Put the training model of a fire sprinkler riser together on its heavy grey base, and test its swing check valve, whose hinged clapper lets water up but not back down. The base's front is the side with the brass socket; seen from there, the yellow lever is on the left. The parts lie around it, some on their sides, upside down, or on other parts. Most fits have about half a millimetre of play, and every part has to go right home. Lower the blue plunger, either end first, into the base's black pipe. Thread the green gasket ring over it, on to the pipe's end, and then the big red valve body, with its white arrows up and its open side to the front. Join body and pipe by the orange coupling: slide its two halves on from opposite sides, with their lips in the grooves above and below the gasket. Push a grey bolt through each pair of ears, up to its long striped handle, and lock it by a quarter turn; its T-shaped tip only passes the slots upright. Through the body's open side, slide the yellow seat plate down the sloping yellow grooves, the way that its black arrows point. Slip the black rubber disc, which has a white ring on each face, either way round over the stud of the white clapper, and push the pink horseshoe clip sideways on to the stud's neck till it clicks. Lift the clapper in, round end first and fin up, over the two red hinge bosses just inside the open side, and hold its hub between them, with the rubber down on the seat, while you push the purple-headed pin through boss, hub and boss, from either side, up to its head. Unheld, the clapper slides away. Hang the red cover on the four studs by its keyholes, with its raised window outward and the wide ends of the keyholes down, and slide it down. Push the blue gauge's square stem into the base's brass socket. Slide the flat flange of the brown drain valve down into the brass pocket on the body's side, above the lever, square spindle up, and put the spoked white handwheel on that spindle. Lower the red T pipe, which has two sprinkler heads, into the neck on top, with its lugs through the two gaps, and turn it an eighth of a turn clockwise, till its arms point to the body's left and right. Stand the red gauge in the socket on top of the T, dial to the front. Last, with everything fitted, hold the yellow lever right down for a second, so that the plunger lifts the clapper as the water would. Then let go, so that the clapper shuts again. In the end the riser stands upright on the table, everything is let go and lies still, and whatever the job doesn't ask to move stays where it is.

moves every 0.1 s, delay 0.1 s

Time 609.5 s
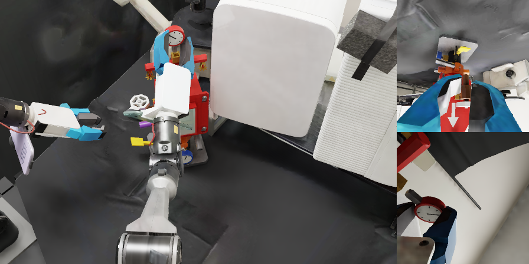C551 R486671458496469595418447479046 L440732439561570537448500586018

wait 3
R500504500
R500507500499501499490
R500509500
R500510501
R500510501
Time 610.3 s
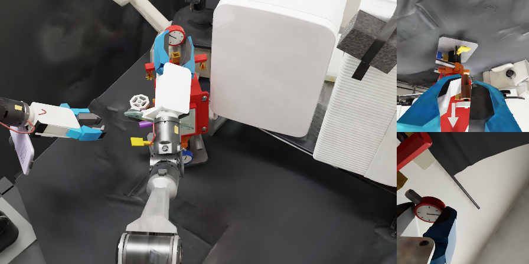C551 R486671458497468595417449480046 L440732439561570537448500586018

R500509501
R500507501
R500507501
R500507501
R500506500
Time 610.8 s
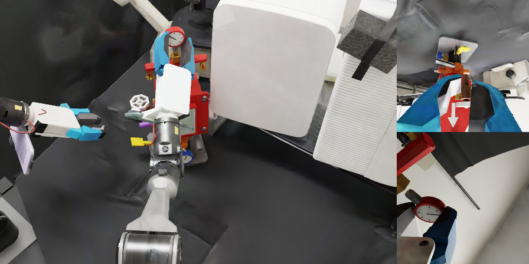C551 R486672458496469595416449480046 L440732439561570537448500586018

R500504500
hold
hold
hold
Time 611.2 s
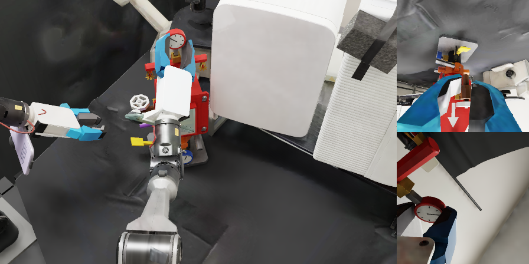C551 R486673458497470595417448481046 L440732439561570537448500586018

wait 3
R499500501
R499501501
R499502501
R499503500
R499504500
